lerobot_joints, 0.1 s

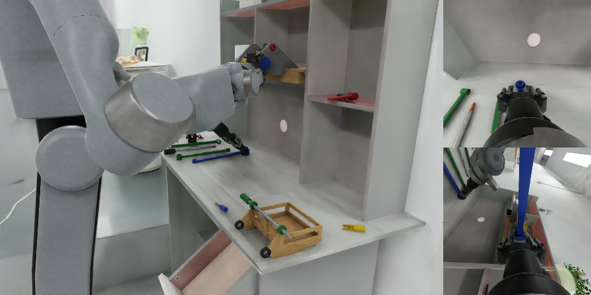R joints -46 47 -15 110 -55 -1 5, 542 3 370, 69 71 15, -21 0 98, 36. L joints 45 -47 18 -85 -73 21 -38, 617 268 17, 72 5 -69, 7 -100 0, 48. Camera 25 -881 410, 38 88 -28, 92 -40 0
{"right_j1.pos": -46.0, "right_j2.pos": 47.2, "right_j3.pos": -15.0, "right_j4.pos": 110.3, "right_j5.pos": -55.4, "right_j6.pos": -0.6, "right_j7.pos": 5.3, "right_grip.pos": 36, "left_j1.pos": 44.7, "left_j2.pos": -47.4, "left_j3.pos": 18.4, "left_j4.pos": -85.0, "left_j5.pos": -73.5, "left_j6.pos": 21.0, "left_j7.pos": -38.4, "left_grip.pos": 47}

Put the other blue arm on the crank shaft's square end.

{"right_j1.pos": -46.0, "right_j2.pos": 47.2, "right_j3.pos": -15.0, "right_j4.pos": 110.3, "right_j5.pos": -55.4, "right_j6.pos": -0.6, "right_j7.pos": 5.3, "right_grip.pos": 0, "left_j1.pos": 44.1, "left_j2.pos": -48.1, "left_j3.pos": 18.8, "left_j4.pos": -83.3, "left_j5.pos": -72.9, "left_j6.pos": 20.7, "left_j7.pos": -37.3, "left_grip.pos": 44}
